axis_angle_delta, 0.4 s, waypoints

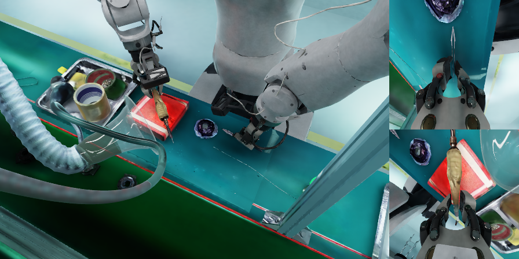R 212 -174 72, 21 36 -91, 69 -71 -12, 19. L 218 111 32, 2 -24 -97, -99 16 -6, 5. Camera 659 176 736, -49 -24 -84, -45 89 0

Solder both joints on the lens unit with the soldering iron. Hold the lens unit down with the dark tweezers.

right position: 0.2 -0.7 -0.9; rotation: -0.44 -0.87 -0.22 4.6; gripper: 0.0
left position: 0.1 0.9 -0.8; rotation: -0.22 0.70 0.68 3.9; gripper: 0.0
